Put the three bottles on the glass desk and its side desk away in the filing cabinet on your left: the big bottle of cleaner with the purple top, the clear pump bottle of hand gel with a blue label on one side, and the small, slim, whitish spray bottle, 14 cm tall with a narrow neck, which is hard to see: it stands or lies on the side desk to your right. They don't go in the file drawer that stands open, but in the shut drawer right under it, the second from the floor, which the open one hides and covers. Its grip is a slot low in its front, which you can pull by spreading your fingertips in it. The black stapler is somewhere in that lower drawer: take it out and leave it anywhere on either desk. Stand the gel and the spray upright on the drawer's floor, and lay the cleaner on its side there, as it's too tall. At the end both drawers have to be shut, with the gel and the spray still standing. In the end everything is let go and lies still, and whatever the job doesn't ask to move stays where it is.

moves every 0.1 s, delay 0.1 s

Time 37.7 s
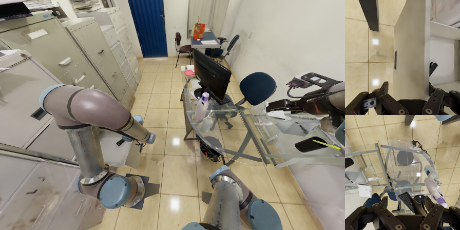C554 R609588317508588547401501515087 L403722351469595501405469504087

L485447499499500495500
L476436497499500492500
L468430495499500488482
L463426495499500486482
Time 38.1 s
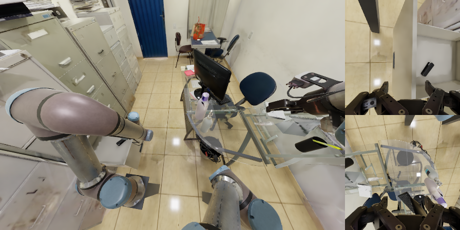C554 R609588317508588547401501515087 L400711350472596500404472504087

L460424493500500484482
L458423493500500484490
L460427493500500484500
L462431493500500485500
